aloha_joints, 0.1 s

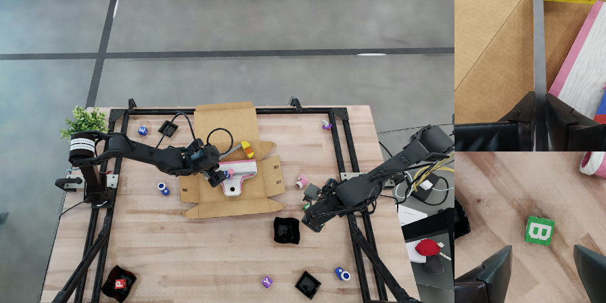R joints 29 71 38 -56 11 66, -56 -292 70, 17 13 -98, 79 -61 6, 48. L joints 8 107 55 -2 -22 -15, 126 49 58, 45 -49 -74, -82 -55 -13, 9. Camera -305 10 1041, 43 0 -90, -1 -100 0
[0.145, 1.862, 0.953, -0.038, -0.382, -0.264, 0.11, 0.500, 1.234, 0.657, -0.973, 0.198, 1.153, 0.60]

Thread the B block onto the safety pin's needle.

[0.145, 1.862, 0.953, -0.038, -0.382, -0.264, 0.00, 0.528, 1.222, 0.643, -0.967, 0.221, 1.380, 0.60]
